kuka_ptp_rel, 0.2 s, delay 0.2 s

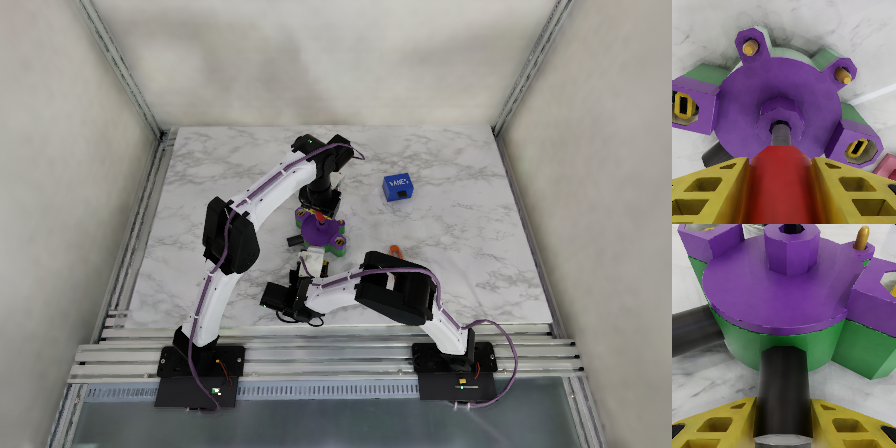R joints 76 124 70 -21 63 74, 251 37 25, 89 -14 -43, -15 -99 0, 26. L joints -38 131 128 -84 0 -16, 348 17 118, 3 -3 -100, -41 -91 2, 30. Camera -171 -4 943, 51 -2 -86, -1 -100 1

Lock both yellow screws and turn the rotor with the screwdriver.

R: GRIP(0.0)
L: PTP_REL {A1 -0.05, A2 -0.12, A3 -0.32, A4 0.27, A5 -0.16, A6 -0.05}
L: GRIP(0.0)
